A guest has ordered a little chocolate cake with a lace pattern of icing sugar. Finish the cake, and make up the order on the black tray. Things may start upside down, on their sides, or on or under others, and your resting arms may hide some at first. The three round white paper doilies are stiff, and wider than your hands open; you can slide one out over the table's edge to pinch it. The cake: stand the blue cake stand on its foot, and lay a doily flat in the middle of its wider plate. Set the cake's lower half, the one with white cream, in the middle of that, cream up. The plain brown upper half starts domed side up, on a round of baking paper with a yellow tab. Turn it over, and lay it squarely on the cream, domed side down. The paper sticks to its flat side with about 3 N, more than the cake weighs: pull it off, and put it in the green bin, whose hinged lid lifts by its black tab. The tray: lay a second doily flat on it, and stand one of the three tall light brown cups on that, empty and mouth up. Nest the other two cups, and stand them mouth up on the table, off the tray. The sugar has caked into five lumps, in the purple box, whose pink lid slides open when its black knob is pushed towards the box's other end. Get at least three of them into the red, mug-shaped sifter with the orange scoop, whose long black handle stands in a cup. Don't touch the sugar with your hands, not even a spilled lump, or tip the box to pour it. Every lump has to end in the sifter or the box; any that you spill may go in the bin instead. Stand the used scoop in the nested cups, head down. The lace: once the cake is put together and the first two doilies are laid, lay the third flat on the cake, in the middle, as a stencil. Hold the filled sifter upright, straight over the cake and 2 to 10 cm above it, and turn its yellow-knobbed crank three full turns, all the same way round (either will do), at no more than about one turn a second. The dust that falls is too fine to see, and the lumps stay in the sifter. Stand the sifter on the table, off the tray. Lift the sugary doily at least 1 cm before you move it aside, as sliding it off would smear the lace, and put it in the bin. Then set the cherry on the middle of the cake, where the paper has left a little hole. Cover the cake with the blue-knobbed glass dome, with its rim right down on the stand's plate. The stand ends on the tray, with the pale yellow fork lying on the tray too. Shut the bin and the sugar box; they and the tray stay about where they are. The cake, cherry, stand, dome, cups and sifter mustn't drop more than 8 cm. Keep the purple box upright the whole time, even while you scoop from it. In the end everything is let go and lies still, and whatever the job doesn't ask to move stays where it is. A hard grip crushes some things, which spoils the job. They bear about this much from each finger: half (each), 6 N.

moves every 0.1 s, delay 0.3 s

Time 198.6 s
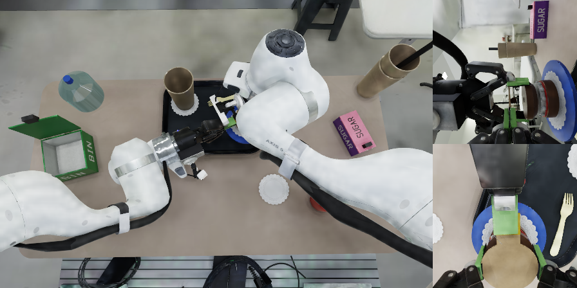C575 R519687319491599495459501591067e586597221 L509677313591500541500600500002e394595218

R500487500 L450495490512512520498
R500473500 L448497492514514523498
R500466499 L447499492514515524498
R500471499 L448499492515515524498
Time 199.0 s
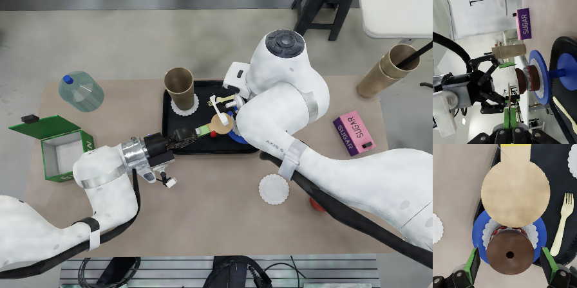C575 R519685319491600496459500591084e586597220 L484675306594517531477596517002e394586203

R500488500 L449499492515515524498
R500497500 L449498493515514524498
R499502499 L449497493515514524498
L449498492514514524498
